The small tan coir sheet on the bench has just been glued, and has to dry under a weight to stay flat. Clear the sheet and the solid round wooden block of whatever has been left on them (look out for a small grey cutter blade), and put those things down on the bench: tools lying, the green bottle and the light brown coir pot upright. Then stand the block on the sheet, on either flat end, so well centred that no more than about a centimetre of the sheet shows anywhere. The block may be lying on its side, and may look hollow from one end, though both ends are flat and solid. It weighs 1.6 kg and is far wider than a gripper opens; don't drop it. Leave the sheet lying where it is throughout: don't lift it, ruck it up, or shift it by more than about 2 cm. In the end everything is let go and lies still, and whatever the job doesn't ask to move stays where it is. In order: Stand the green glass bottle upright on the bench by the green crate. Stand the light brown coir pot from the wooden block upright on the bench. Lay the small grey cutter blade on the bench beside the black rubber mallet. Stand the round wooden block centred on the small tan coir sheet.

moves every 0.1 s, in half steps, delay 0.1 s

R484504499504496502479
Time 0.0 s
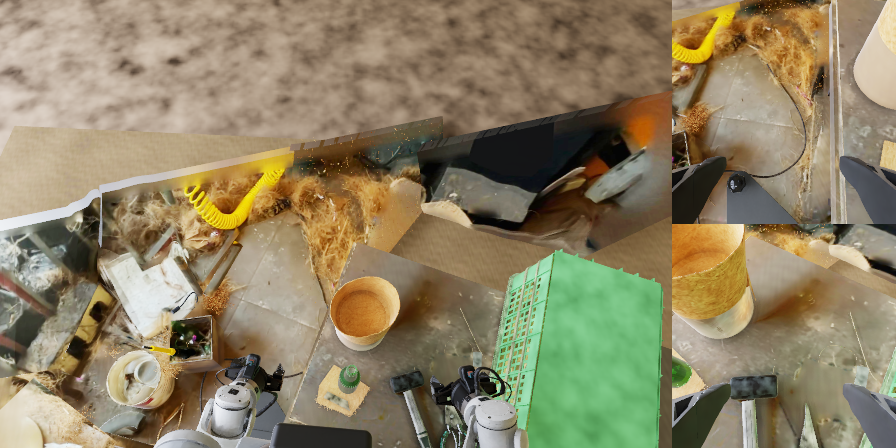C563 R576793291489583555598500519083e555739182 L455819303517581556597497475082e431741194

R470506497506490503479
R435516490513482509488
R411522488519474510500
R390530480519470512500
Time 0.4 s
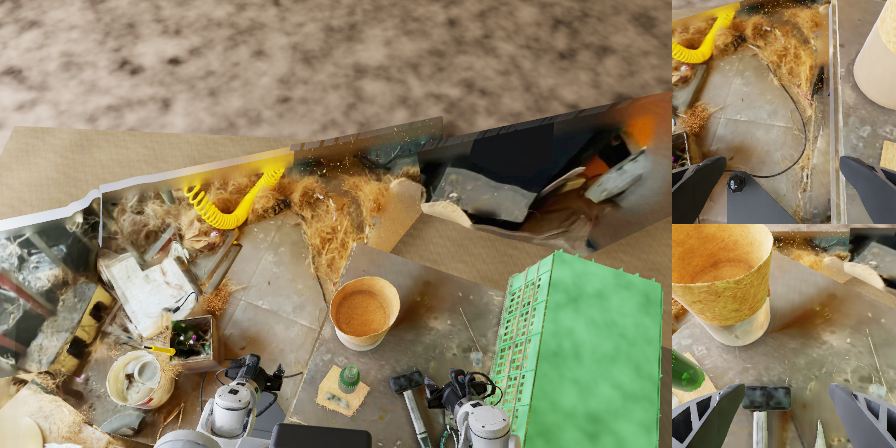C563 R567795291481577561596501529063e553737180 L455819303517581556597497475082e431741194

R382530481521468514500
R378530481524466516500
R380532481524466516500
R388530480519470514500
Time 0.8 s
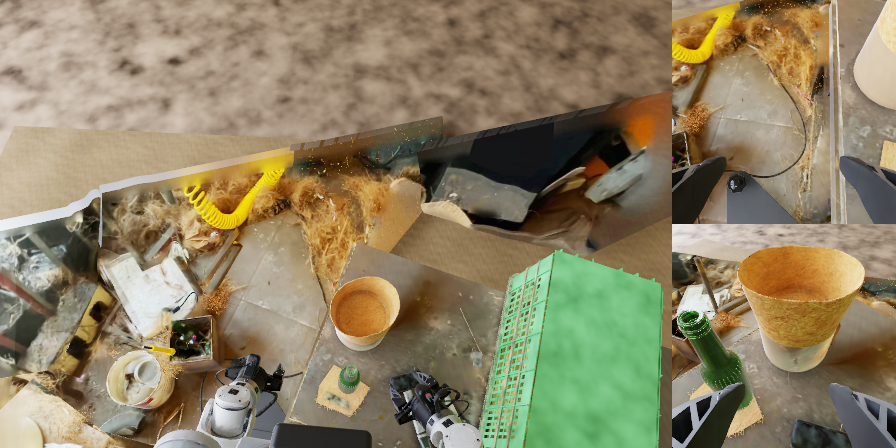C563 R543799289459563566586502552063e548733175 L455819303517581556597497475082e431741194

R396528482519472512500
R425520489515478509500
R451514493509486505500
R478506498504494502500
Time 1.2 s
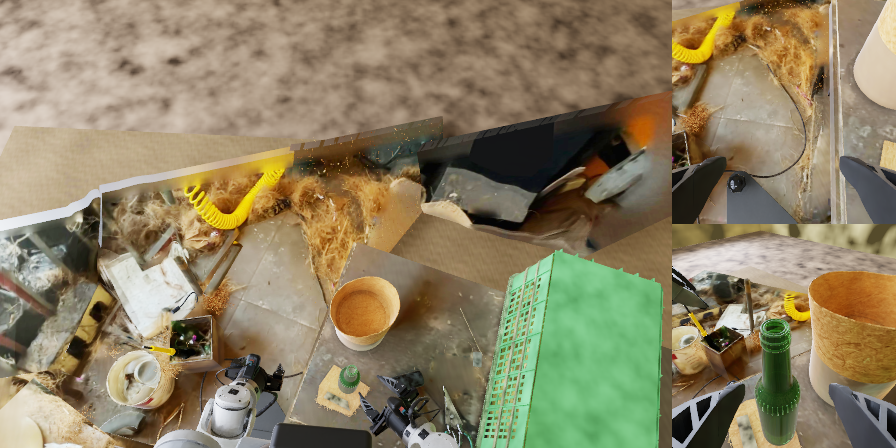C563 R524804286442550564574500567063e548734176 L455819303517581556597497475082e431741194

R492502499
hold
hold
R489508515
R481518530
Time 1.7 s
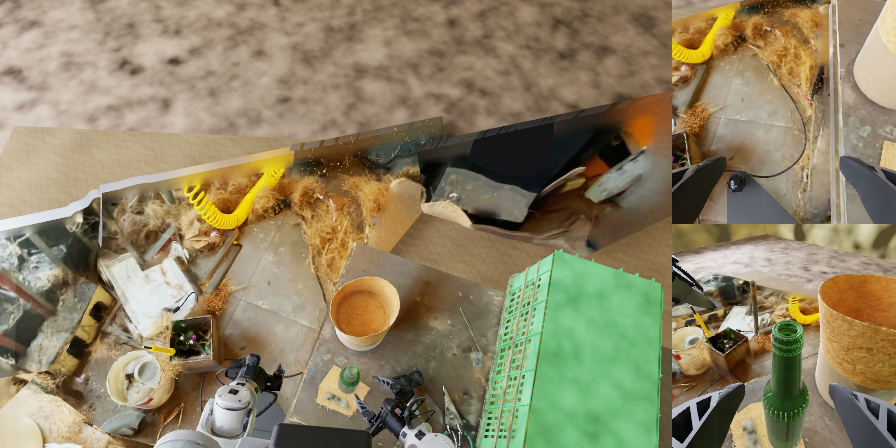C563 R523805286442550564574500567063e548735177 L455819303517581556597497475082e431741194

R468528545
R461534552
R462528546
R471522535
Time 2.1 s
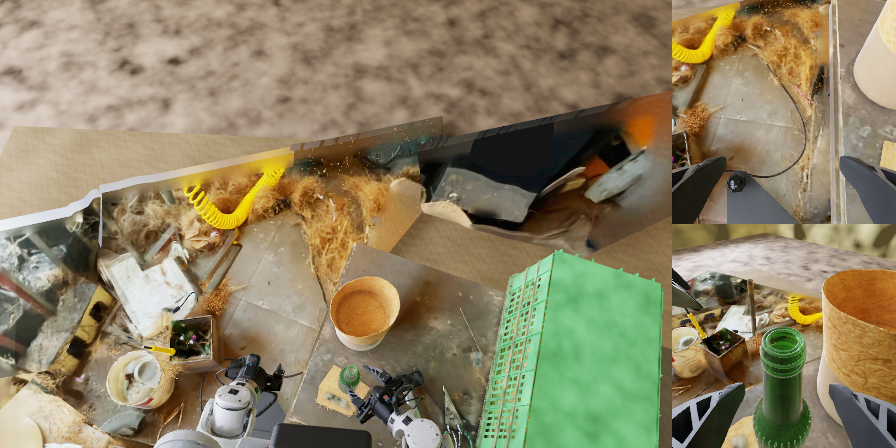C563 R516811295442550564574500567063e546741184 L455819303517581556597497475082e431741194

R480516522
R485512515
R493506509
R496502504
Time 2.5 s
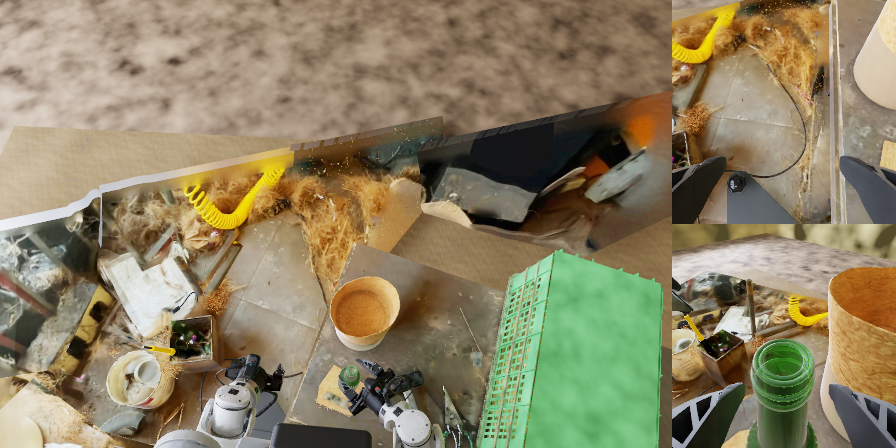C563 R513813298442550564574500567063e545744187 L455819303517581556597497475082e431741194

R500500500500500500460
R500502500500500500460
R500502500500500500460
R500500500500500500466
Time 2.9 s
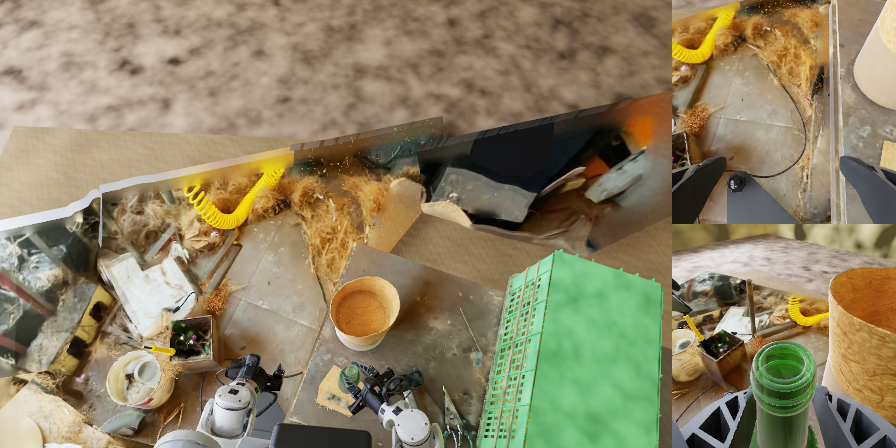C563 R513814298442550564574500567035e545744188 L455819303517581556597497475082e431741194

R500500500500500500466
R500500500500500500466
R500492500
R500486500
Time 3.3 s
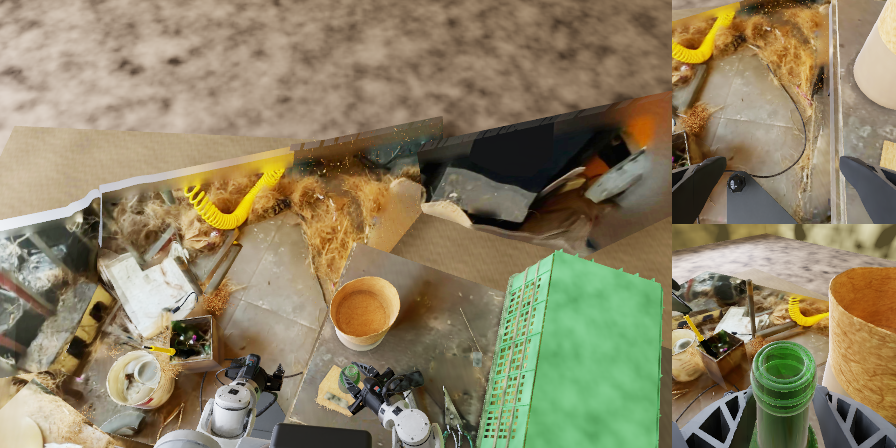C563 R513814298442550564574500567035e545744187 L455819303517581556597497475082e431741194

R500470500
R500458502
R500460502
R500470500
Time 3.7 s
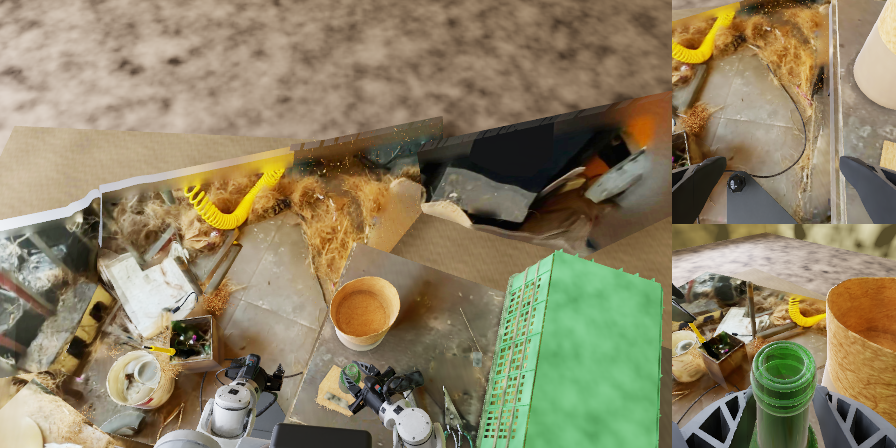C563 R513809298442551564574500567035e545743186 L455819303517581556597497475082e431741194

R498484500
R498492502
R500494502
R500494502
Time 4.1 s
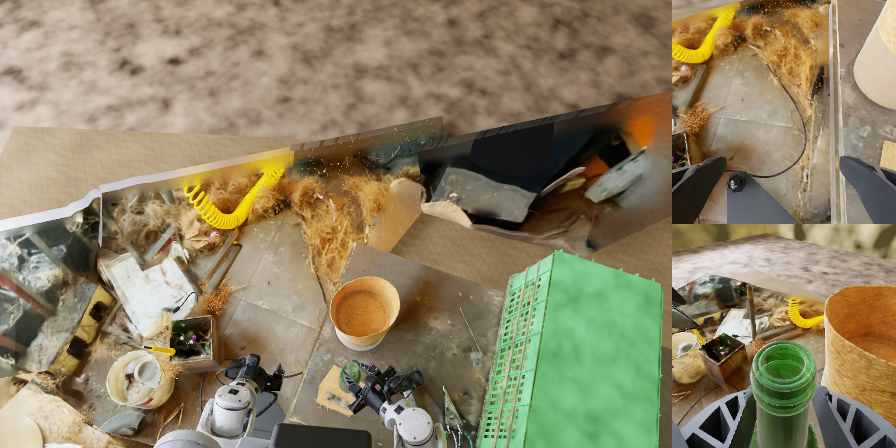C563 R513806298442550564574500567035e545742185 L455819303517581556597497475082e431741194

R498494502
R498494502
R500496500
hold
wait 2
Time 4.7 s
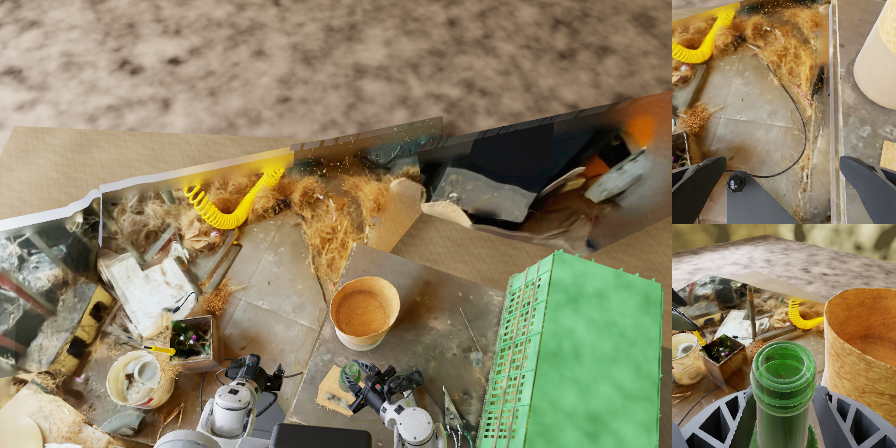C563 R513806298442550564574500567035e545742185 L455819303517581556597497475082e431741194

hold
R514492505500504500490
R527484508500510500490
R558470515500522500490
R578460519500530500490
R601464525500536498490
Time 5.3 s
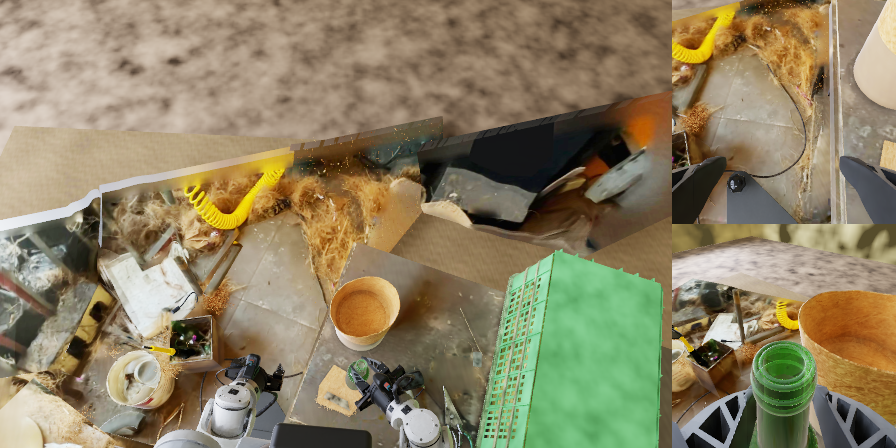C563 R521801300448550570580500559035e543741183 L455819303517581556597497475082e431741194

R609474526500538500490
R615488527500538500490
R617498527500538498490
R617500531500538498490
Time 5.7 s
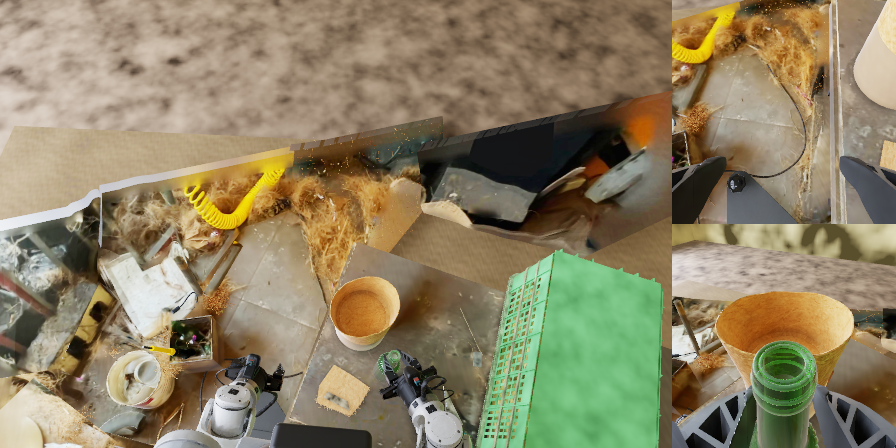C563 R543797305468550581593500536035e539740183 L455819303517581556597497475082e431741194

R617500529500538500490
R617498529502538500490
R617500529500538500490
R617500531500538500490
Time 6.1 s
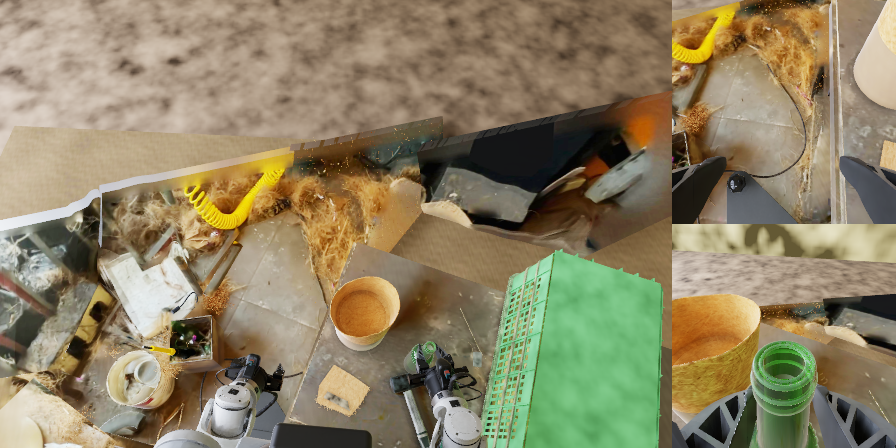C563 R569797311494551586600500507035e537745190 L455819303517581556597497475082e431741194

R617498531502538500490
R617500529502538500490
R617500529500540500490
R611512530500538500490
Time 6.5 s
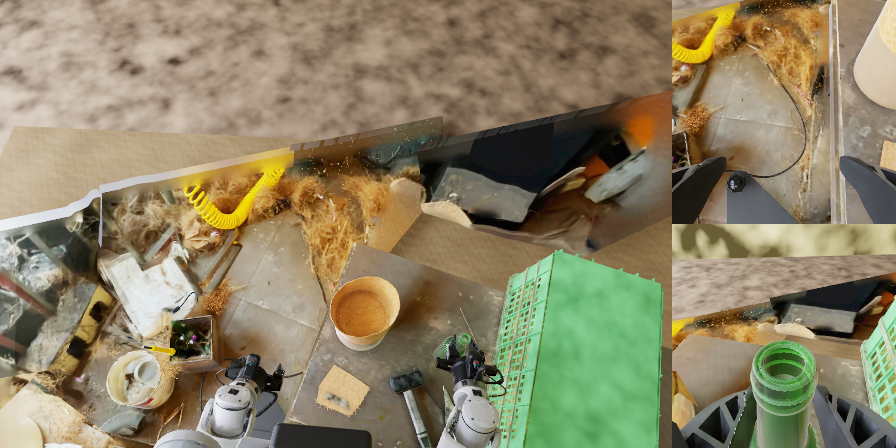C563 R590797316515550585599500483035e537750199 L455819303517581556597497475082e431741194

R603524531502538500490
R584544522500532502490
R566552520500528502490
R539550512500518500490
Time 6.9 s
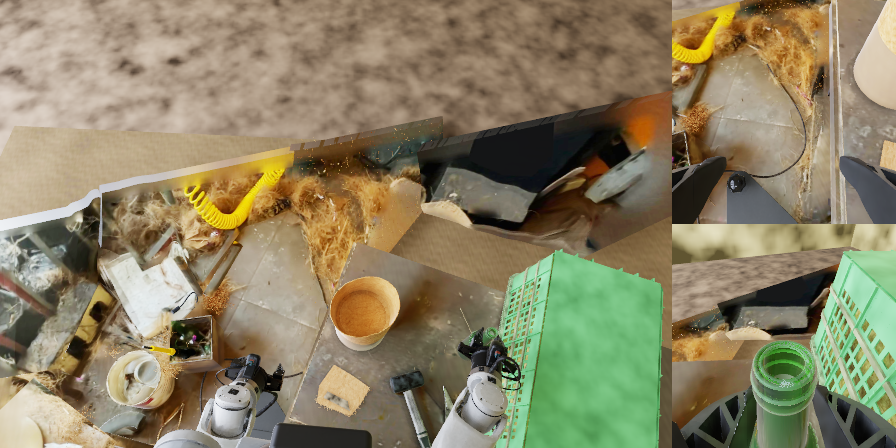C563 R610804321535550579591500459035e538754211 L455819303517581556597497475082e431741194

R519542508500508500490
R506538503
R504532502
R502520502
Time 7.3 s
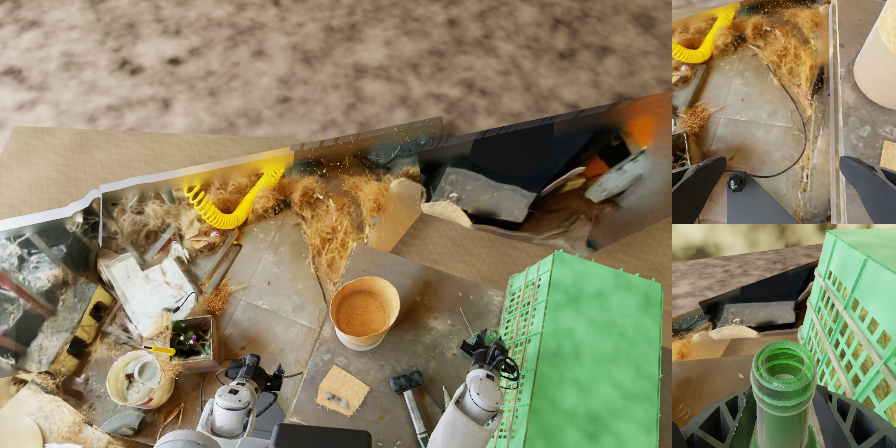C563 R613812322540550577589500454035e539756216 L455819303517581556597497475082e431741194

R502514502
R504506502
hold
R502502500500500500533
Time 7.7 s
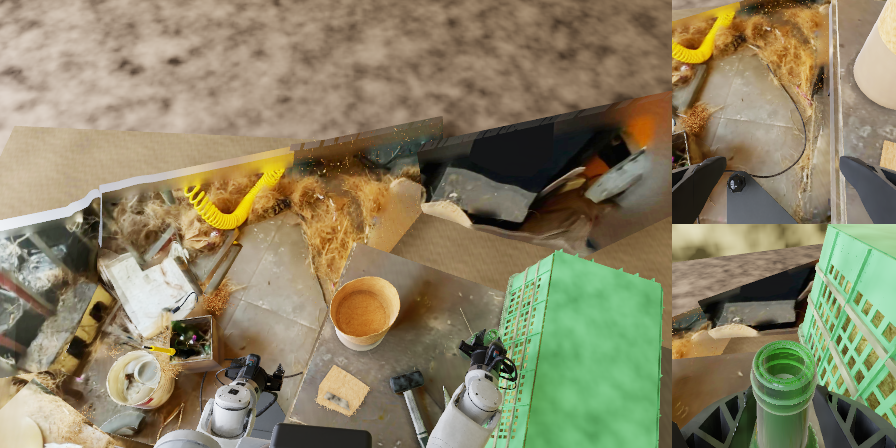C563 R613814322540550577589500454035e539756217 L455819303517581556597497475082e431741194

R502502500500500500533
R500502500500500500528
R498504498500500500508
hold
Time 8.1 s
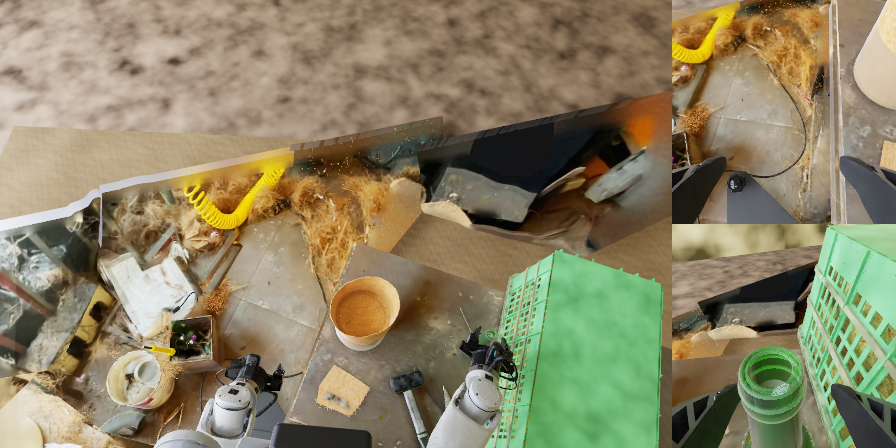C563 R614814322540550577589500454066e539756217 L455819303517581556597497475082e431741194

hold
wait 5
R493494489498494498500
R488486477496486496500
R472470456491472493500
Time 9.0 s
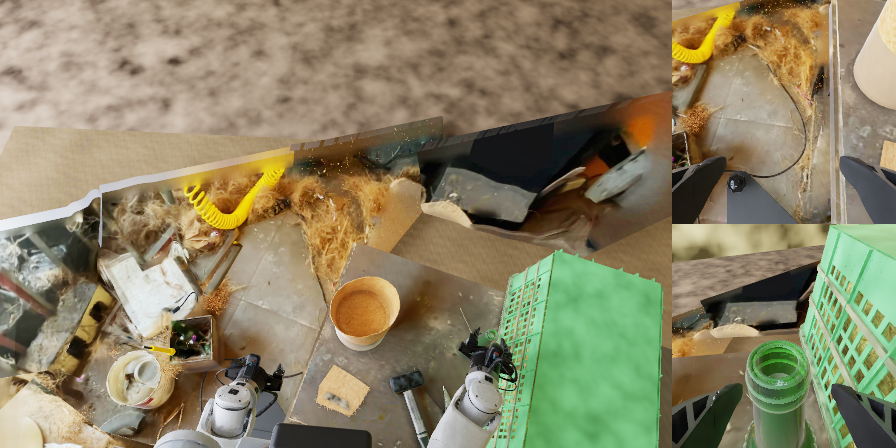C563 R613813321538550578590499457066e540755214 L455819303517581556597497475082e431741194

R458458442489460491500
R435460448487452489500
R416466462487450487500
R388476488487448489475
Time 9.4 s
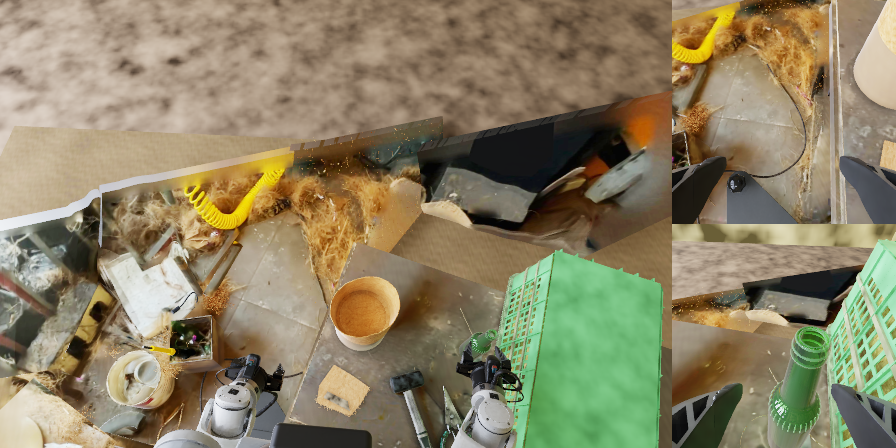C563 R602806311518555582598491484066e544751200 L455819303517581556597497475082e431741194

R376484506487448489475
R367486516487446489485
R367488514487448489500
R367488514489448489500
